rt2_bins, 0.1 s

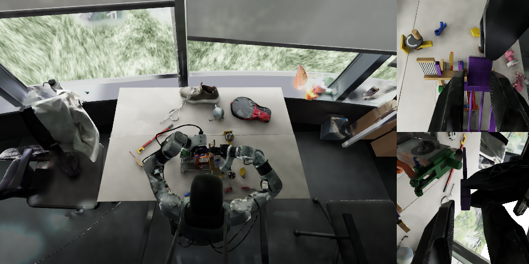R 275 -20 264, 19 83 -52, -2 53 85, 25. L 278 11 253, 4 -75 -66, -100 -7 2, 21. Camera -92 37 1154, 46 1 -89, 7 -100 2

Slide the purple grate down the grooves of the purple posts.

0 128 130 127 128 128 128 176 128 128 128 128 128 128 255
